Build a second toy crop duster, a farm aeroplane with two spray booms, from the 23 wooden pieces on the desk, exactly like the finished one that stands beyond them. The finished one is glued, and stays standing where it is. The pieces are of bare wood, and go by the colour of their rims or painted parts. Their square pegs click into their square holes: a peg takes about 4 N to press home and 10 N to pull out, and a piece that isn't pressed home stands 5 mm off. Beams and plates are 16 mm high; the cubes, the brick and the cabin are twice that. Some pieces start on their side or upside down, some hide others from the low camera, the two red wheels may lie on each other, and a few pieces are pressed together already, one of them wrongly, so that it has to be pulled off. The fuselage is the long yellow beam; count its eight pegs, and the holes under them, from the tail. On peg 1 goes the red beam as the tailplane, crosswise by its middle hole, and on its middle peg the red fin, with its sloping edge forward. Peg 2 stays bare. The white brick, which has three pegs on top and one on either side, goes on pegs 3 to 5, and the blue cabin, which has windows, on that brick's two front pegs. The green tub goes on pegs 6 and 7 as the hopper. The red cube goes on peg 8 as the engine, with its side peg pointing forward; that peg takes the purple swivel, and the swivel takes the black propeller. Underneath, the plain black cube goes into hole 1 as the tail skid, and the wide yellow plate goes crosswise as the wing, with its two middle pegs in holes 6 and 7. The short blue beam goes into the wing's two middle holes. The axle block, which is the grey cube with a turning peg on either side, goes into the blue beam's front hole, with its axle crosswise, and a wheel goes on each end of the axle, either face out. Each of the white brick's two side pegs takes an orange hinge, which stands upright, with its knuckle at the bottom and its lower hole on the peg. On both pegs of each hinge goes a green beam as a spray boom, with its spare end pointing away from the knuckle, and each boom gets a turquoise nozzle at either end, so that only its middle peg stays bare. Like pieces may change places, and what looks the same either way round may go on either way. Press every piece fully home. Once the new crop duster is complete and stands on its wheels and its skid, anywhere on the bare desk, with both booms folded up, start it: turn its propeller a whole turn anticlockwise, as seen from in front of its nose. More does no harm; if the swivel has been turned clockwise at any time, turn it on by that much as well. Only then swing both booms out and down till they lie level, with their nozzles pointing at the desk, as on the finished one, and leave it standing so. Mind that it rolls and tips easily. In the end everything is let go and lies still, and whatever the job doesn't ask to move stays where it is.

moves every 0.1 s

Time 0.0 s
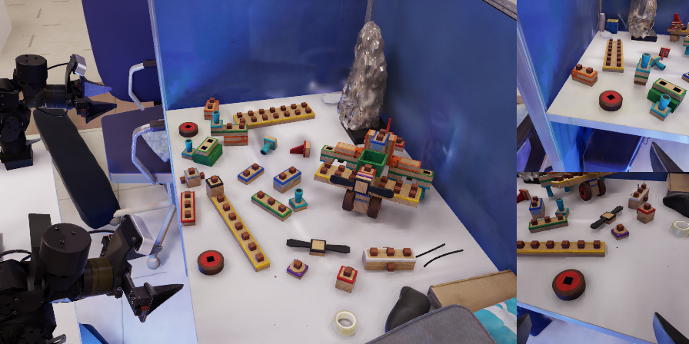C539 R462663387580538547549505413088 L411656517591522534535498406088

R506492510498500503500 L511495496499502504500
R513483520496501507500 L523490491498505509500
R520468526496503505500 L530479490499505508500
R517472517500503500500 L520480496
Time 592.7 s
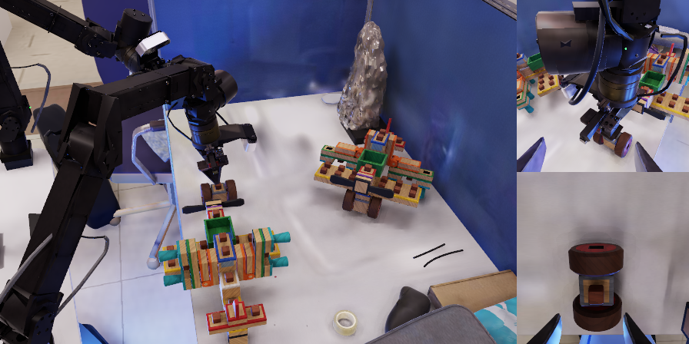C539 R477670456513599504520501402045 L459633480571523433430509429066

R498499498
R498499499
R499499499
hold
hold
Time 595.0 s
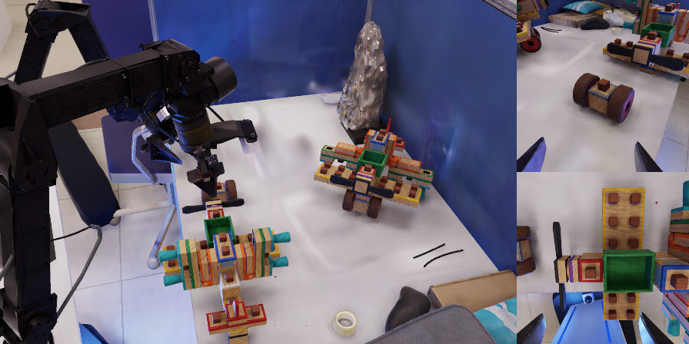C539 R478647422518598504519500402068 L463673476566520428426499432066

R507501475501499497507 L499506497
R506504469500499497507 L499497498
R506504464500499497500 L498499499
R506502475501499497500 L498500499
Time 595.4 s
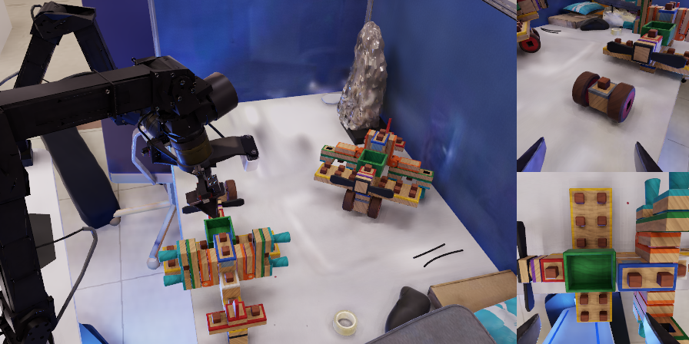C539 R479647408521598504518500402075 L464674475566518427426500432066

R505505481501499497511 L498500499
R504506483501498498511 L498499499
R504506483500499498507 L498500499
R505505487
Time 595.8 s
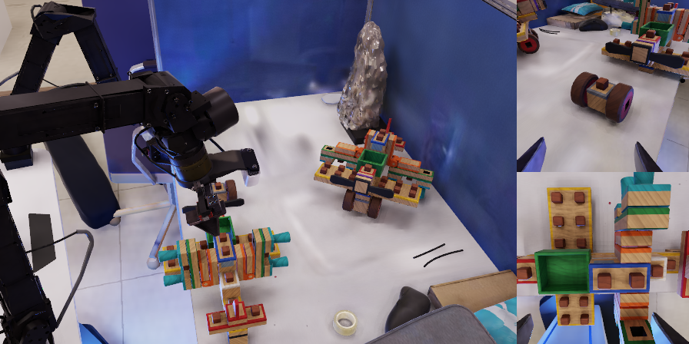C539 R480649401523597504519500402085 L463674475566518427426500433066

R504505490
R503504492
R503503493
R503503494
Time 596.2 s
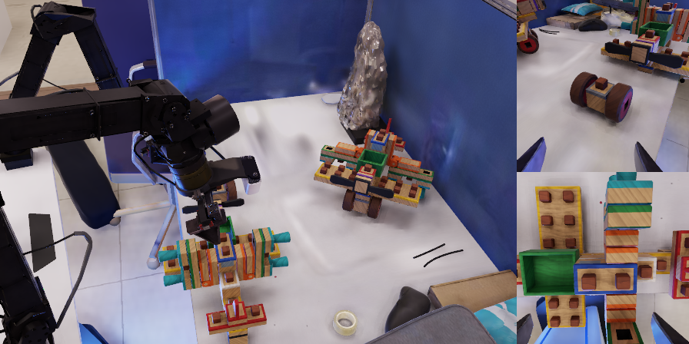C539 R480650398524597504519499402085 L463674475566518427426500433066

R503503493501499499500
R502503493
R503502496
R502502499
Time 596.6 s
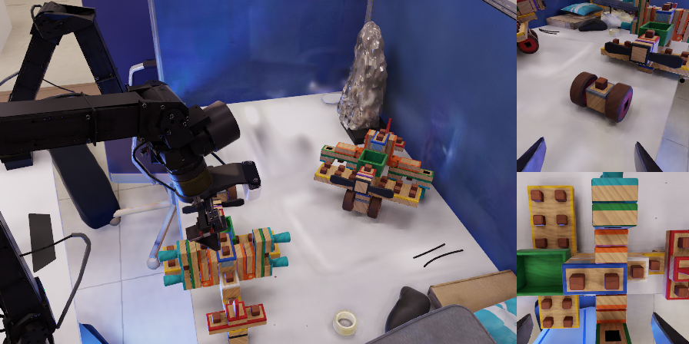C539 R481650395524597504519500402085 L463674475566518427426500433066

R502502501
R502501501
R502501501
R502501501
hold
